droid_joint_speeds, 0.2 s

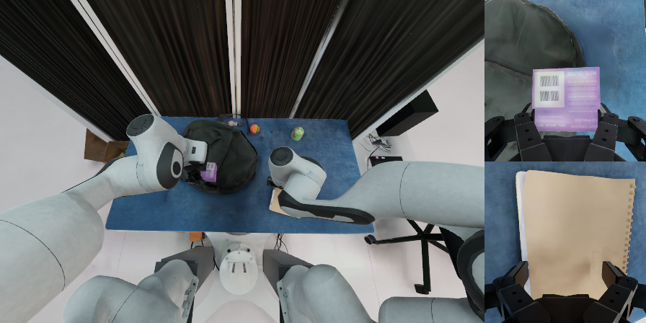R joints 119 -30 -112 -148 -62 132 28, 379 -195 34, -8 -25 -97, -22 -94 26, 85. L joints -16 -14 8 -153 -20 139 53, 400 151 180, -1 -26 -97, -100 3 0, 58. Camera 187 1 848, 36 0 -93, 4 -100 1

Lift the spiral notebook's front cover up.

[-0.16, 0.04, 0.16, -0.02, 0.05, -0.11, -0.09, 0.00, 0.00, 0.00, 0.00, 0.00, 0.00, 0.00, 0.00, 0.78]
